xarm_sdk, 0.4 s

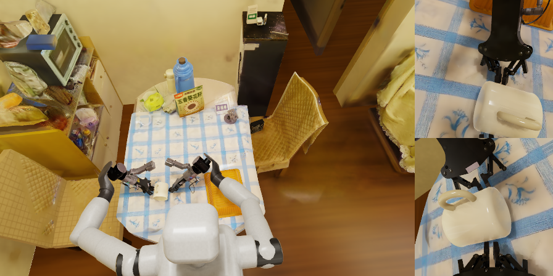R 405 159 41, -23 73 -65, 83 -20 -52, 6. L 419 266 42, -7 -52 -85, -96 -20 20, 7. Camera -94 -47 1373, 53 -2 -85, -7 -100 -3
right.set_servo_cartesian([404.8, 158.6, 40.7, -141.1, -33.9, 52.6])
right.set_gripper_position(73)
left.set_servo_cartesian([418.6, 266.1, 42.3, 166.4, -29.2, -71.6])
left.set_gripper_position(82)

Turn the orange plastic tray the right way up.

right.set_servo_cartesian([403.6, 119.3, 70.1, -142.5, -35.2, 55.4])
right.set_gripper_position(94)
left.set_servo_cartesian([420.4, 278.3, 80.3, 166.2, -30.0, -71.4])
left.set_gripper_position(87)
